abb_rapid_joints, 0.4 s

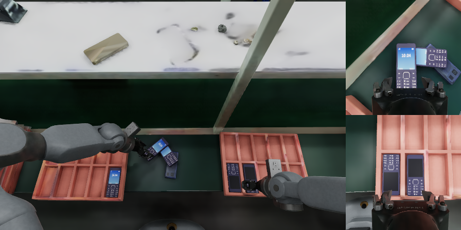R joints -106 -49 20 130 143 -3 20, 299 -336 109, 19 -1 -98, -4 -100 0, 71. L joints -37 -55 119 -94 -104 18 10, 471 111 52, 13 -39 -91, -79 -60 15, 70. Camera 155 3 1024, 47 -1 -88, -1 -100 1
T_ROB_R: MoveAbsJ [-105.7,-49.1,20.0,130.1,143.1,-2.8,19.6], vmax, fine, tool0;
T_ROB_R: g_MoveTo 70.5;
T_ROB_L: MoveAbsJ [-36.7,-55.4,118.9,-94.3,-103.8,18.4,9.6], vmax, fine, tool0;
T_ROB_L: g_MoveTo 69.8;

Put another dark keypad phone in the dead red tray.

T_ROB_R: g_MoveTo 70.6;
T_ROB_L: MoveAbsJ [-35.7,-56.0,118.5,-93.5,-103.9,18.3,9.4], vmax, fine, tool0;
T_ROB_L: g_MoveTo 70.6;
